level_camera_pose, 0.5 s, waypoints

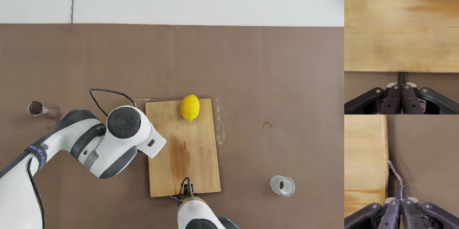R 65 829 -173, -1 100 0, 7 0 -100, 3. L -87 829 49, 1 100 -1, 8 -1 -100, 0. Camera 856, 2 99 14, 100 -2 0
R516707207499600500507500400003 L478707262501600499508499400000

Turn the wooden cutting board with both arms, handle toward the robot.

R515709207500600501506501400000 L476705263500600500506500400000
